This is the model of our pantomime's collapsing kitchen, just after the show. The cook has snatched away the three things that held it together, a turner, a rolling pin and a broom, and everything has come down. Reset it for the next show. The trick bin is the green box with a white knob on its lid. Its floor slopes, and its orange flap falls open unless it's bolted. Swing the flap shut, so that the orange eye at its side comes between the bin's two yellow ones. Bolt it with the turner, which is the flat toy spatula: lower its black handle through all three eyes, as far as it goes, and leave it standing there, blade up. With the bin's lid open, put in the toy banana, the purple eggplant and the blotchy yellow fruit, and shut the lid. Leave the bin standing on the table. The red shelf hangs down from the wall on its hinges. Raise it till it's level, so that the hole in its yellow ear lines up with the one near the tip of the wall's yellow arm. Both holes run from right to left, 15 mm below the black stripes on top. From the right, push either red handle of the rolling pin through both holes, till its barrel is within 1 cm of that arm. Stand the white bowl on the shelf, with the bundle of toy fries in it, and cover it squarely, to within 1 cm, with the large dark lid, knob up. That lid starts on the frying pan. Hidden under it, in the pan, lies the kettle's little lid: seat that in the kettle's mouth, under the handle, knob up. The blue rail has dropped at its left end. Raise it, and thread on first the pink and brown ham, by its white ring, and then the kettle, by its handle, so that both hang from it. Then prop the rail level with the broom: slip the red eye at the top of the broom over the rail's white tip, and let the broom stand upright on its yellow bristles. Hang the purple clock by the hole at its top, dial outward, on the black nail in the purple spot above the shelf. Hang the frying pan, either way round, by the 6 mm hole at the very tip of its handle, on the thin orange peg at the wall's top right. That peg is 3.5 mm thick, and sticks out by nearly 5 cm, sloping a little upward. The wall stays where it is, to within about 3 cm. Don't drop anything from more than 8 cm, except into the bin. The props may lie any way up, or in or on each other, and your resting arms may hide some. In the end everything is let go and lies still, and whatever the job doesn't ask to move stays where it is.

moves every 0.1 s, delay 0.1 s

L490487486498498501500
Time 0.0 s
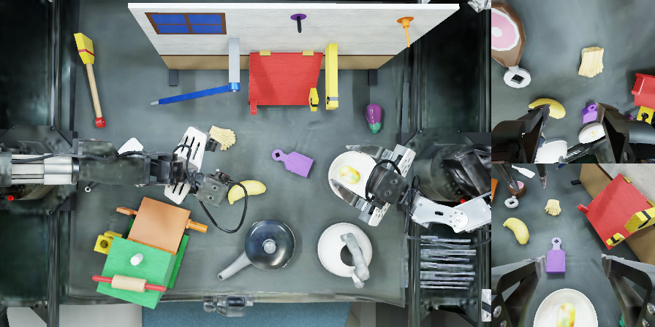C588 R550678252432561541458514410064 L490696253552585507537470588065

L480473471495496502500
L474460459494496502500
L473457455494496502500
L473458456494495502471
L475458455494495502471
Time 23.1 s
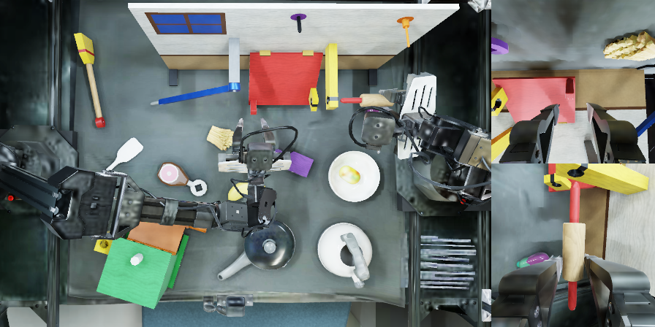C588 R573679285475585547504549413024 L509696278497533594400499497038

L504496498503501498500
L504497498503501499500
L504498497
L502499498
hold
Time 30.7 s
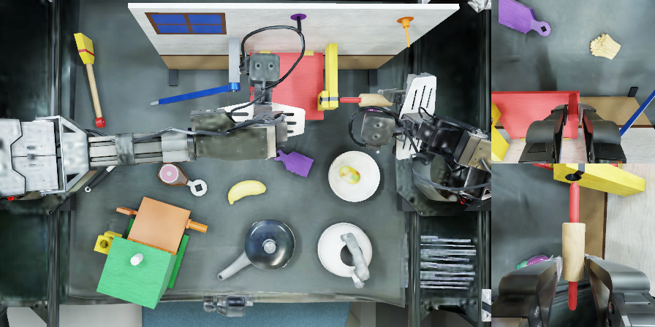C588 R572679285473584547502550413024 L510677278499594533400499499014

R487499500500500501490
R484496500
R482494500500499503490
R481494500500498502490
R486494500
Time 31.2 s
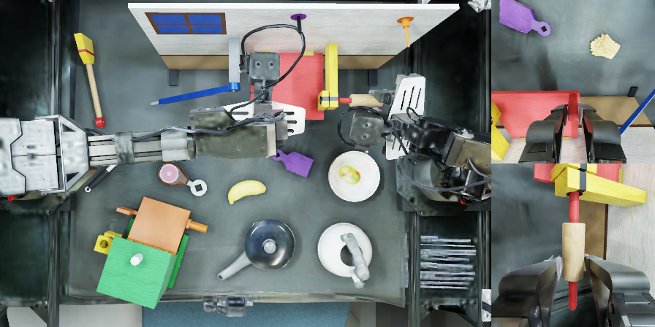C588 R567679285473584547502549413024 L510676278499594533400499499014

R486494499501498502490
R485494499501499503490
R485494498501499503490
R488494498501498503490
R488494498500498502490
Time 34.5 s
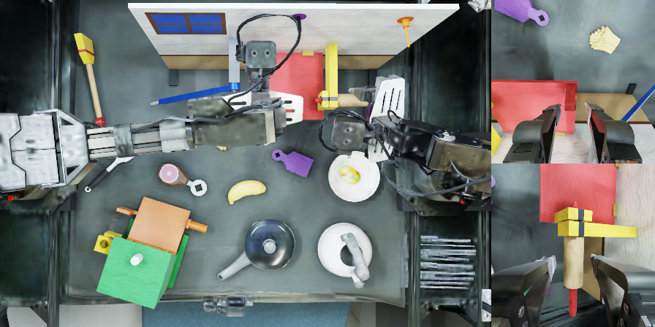C588 R557676283467582546503550413040 L509676282498594533400499496033

R506502503 L504501487499503499500
R505503503 L502501491
R508486496 L500486492
R511469488 L499471492
R506467477497504498500 L496460496499503500500
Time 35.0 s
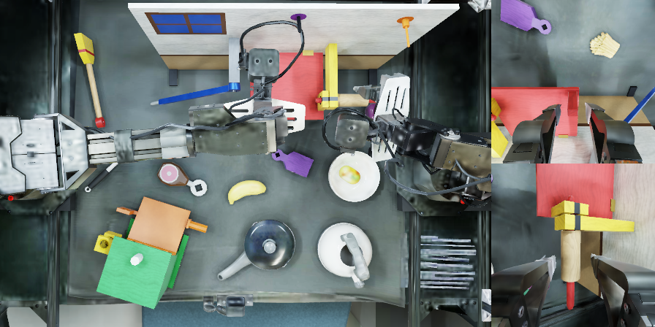C588 R560672283470583547502550413040 L510673278499595532400499498033

R501475467493507497500 L493457499499505501500
R499488474494505497500 L494470501499504500500
R494504476492507497524 L492474504499507500500
R490517474490511496524 L489475508499510501500
R491515479492508496514 L490480508499507501500
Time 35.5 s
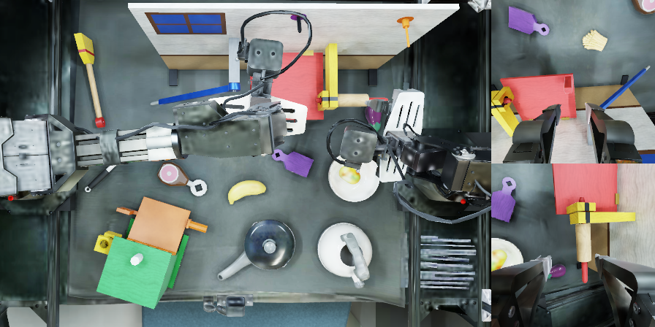C588 R560668273478588541494541409056 L508661277500595531400498508033

R489518478490508496500 L488482512498508500500
R487523478488511496500 L486482512498512501500
R489517484491508497500 L488488511498509501500
R487519485490507497500 L487491511498509502500
R484524483487509497500 L485491511498512502500
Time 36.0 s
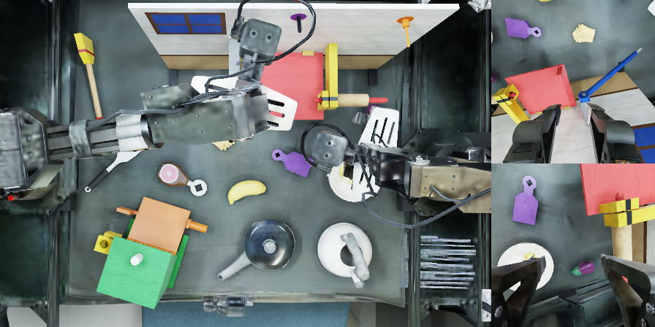C588 R556677263490595529483527405063 L503652280505596528403497525033

R488518488490508498500 L488494509499509501500
R488517491490508498500 L488494509499508501500
R488518492489508498500 L489495508498509502500
R487519492489508498500 L488494509498510502500
R491511495493505500500 L491498508499505502500
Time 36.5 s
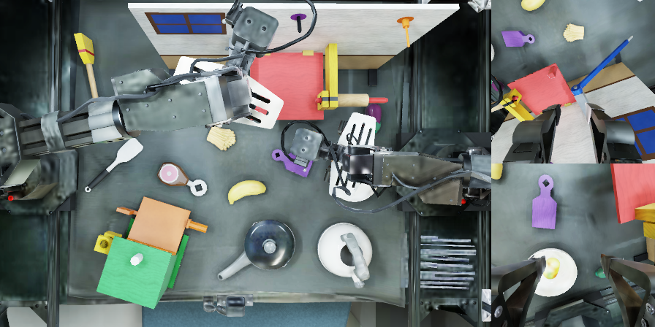C588 R551687258497599513472512405063 L499646282509596526409497542033

R492509496494503500500 L492500508499504501500
R492509496494503500500 L492501506499504502500
R492509497495504499500 L492500507499504502500
R493507497495503500500 L493501507499504501500
R493506497496503500500 L494502506499503501500
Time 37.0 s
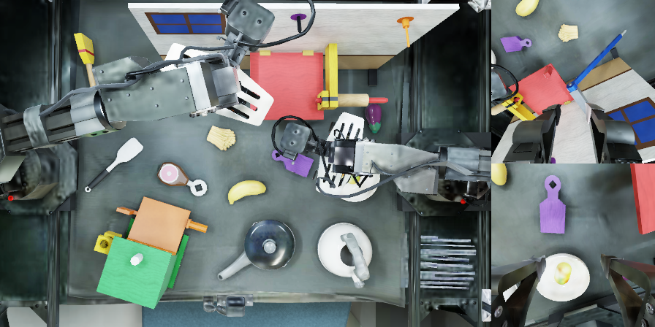C588 R549691256499600506467505406063 L496644283510596525412497548033

R494505498496502500500 L495502505499503502500
R494505497496502500500 L495502506499503502500
R494505498496503500500 L495502505498503502500
R495503499498502501500 L496502506
R497500500 L497504505
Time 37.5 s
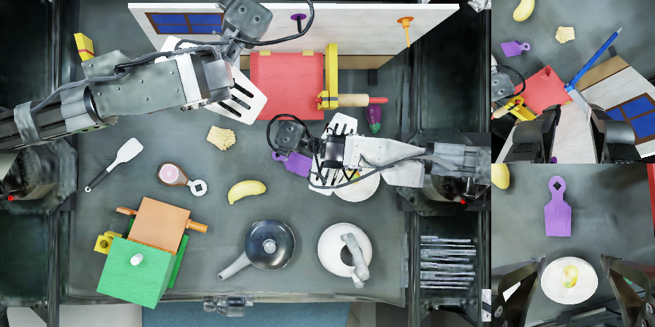C588 R547694255501600500463500407063 L495643283511597523415497553033

R498499500 L498504504
L499504504
L499504503
R498499500 L499505503
L499504504
L499504502
L500504501
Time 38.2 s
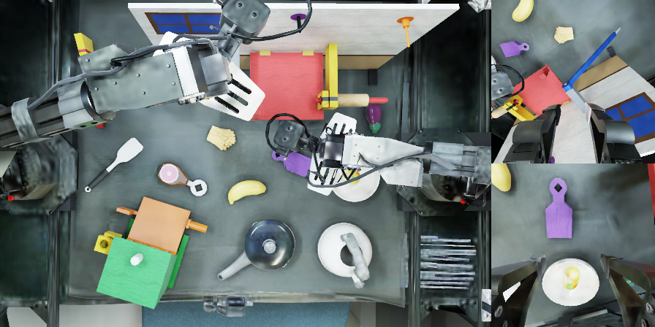C588 R547694255500600500463500407063 L494643284511597522415497553033

L501503500
L500503500
L500502500
L501502501
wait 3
R497512495
R493523490
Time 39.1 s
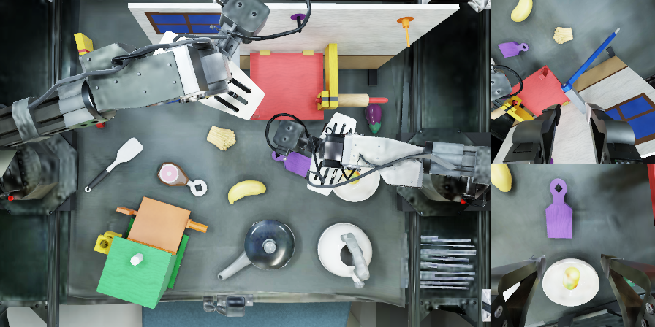C588 R546694255499600500463499407063 L494644285510597522415497553033

R494533487
R497537485
R501527489
R504525492
R505525494499499498500
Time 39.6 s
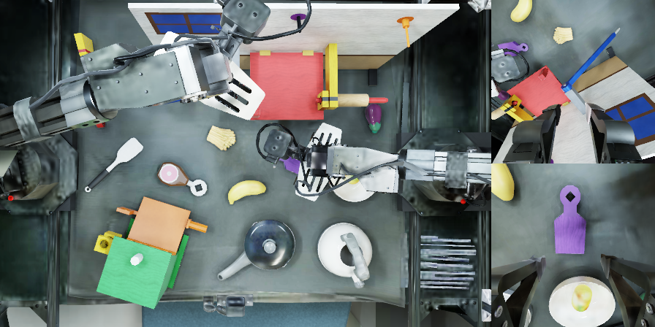C588 R542705251498600500463499407063 L494644285510597522415497553033

R505525494
R505519495
R506516495
R507515496
R507515496
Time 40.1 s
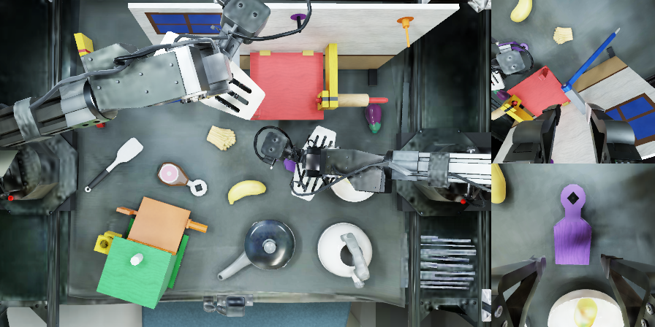C588 R541711251498600499463498407063 L494644285510597522415497553033

R508514496
R508514496
R507513496
R507512496
R508509496
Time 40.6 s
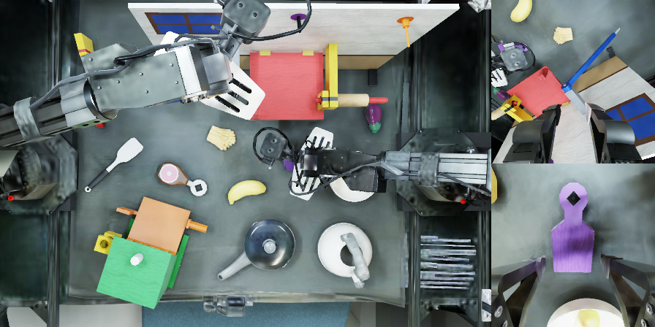C588 R541716251498600499463498407063 L494644285510597522415497553033

R509506496500499497500
R508504496
R508504496
R507504496
R507504497
R506503497
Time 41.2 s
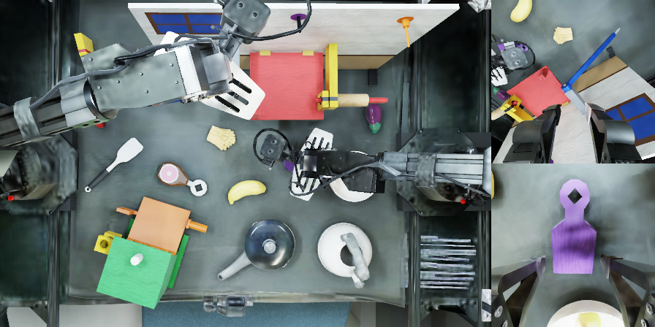C588 R542716250499600499463499407063 L494644285510597522415497553033

R504502498
R503501499
hold
hold
hold
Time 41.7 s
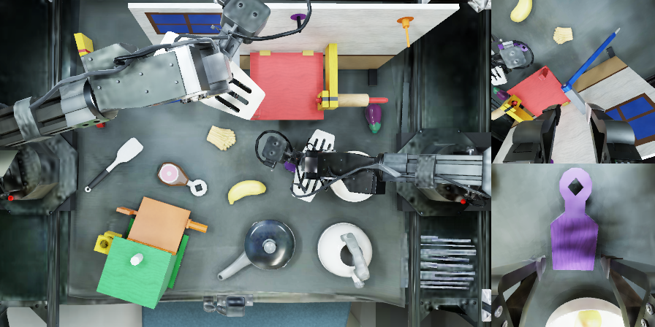C588 R543717250500600499463499407063 L494644285510597522415497553033

R499500500500500500460
R499500500500500500460
R499500500500500500460
R499500500500500500460
R499500500500500500460
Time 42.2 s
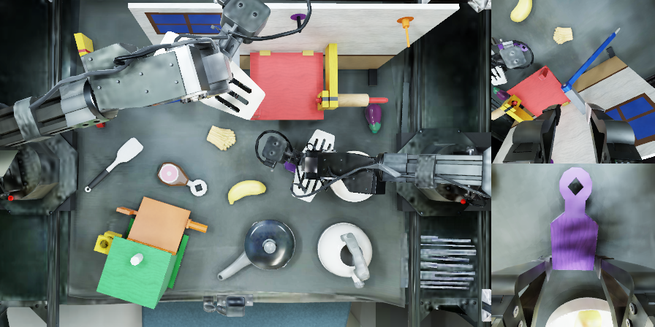C588 R543717250500600499463499407046 L494644285510597522415497553033

R499500500500500500460
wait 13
R500485501 L503501488505499496500
R500470501 L505501477509497492500
R498462501 L505499469511498491500
R491459499497497507490 L504498462512500489500
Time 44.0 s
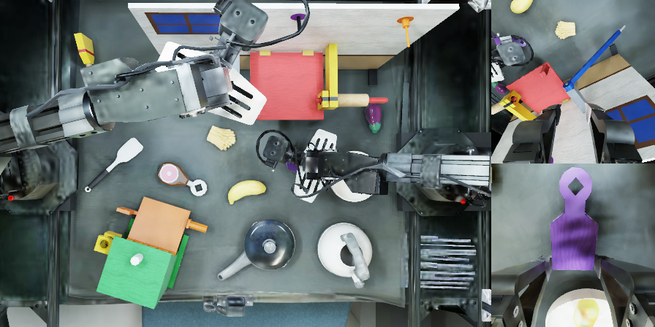C588 R544711249502600499463500407046 L496645280515594530413498549033

R486457497494495511490 L503499463513499488500
R487464498494496510490 L501499471511499490500
R484469497493495513490 L501501469512500489500
R480472495491492516490 L500503467514499487500
R476472494489491519490 L500504461515500484531
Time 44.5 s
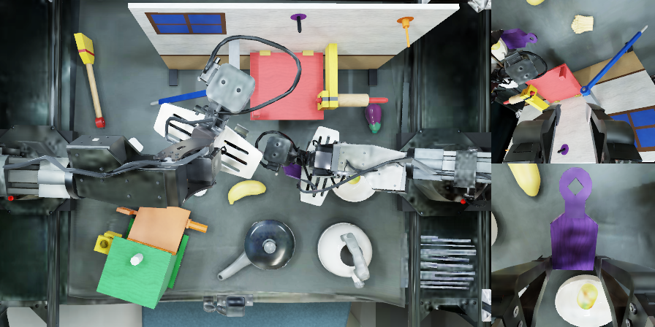C588 R540700247491599490474488404046 L498645269527585546411504545033

R475473494489492520490 L500504458516501483531
R474473493489492520490 L499505460516501483518
R475474492489492520490 L498504463516502483500
R476474491489492520490 L497505464516503483500
R476473492489493521490 L497506466516503483500
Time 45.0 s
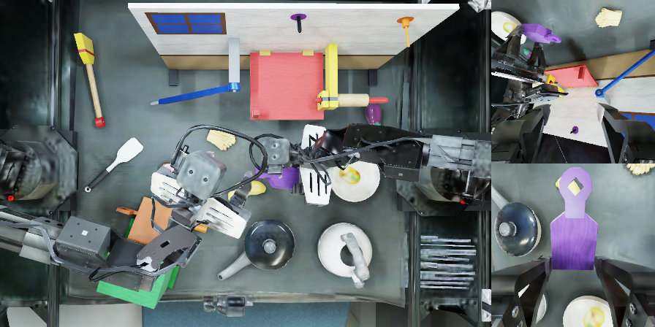C588 R530691242469590470497467406046 L499648252545563563413518545063

R477473491490493520490 L496507466516504482500
R478474490490493520490 L496509467516504483500
R478474490490493520490 L495513468516504484500
R479475490489493520490 L495513469516504484500
R480477489489493520490 L494513470516505483500
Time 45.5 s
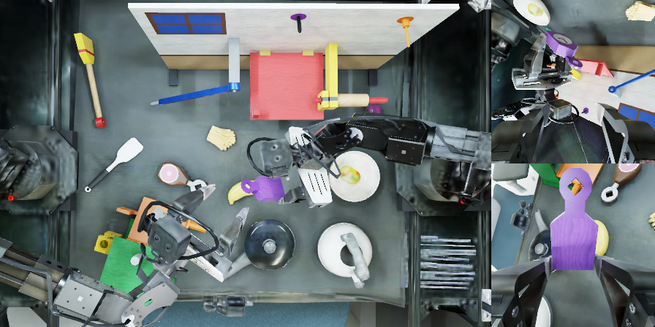C588 R519679236449570450526457414046 L498650236563531572422534553063

R480478489489494520490 L494513470516505483500
R481480489489494519490 L493513471516506483500
R483481489489494518490 L492512473515506483500
R489486494492497512490 L493508482511504489500
R490486495492497512490 L495505490507503496500
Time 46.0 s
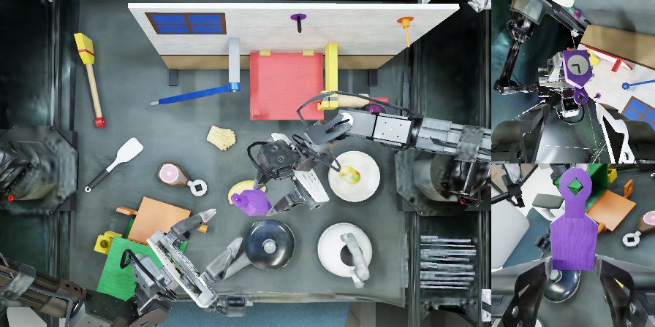C588 R512673231440549436547457423046 L497654225571503571435542563063

R489486495493497513490 L496503497505501500500
R489485495493497513490 L496503499503501500500
R492487498495499509490 L496504499
R493488498496499508490 L496503499503501501500
R493488498496499508490 L497503499
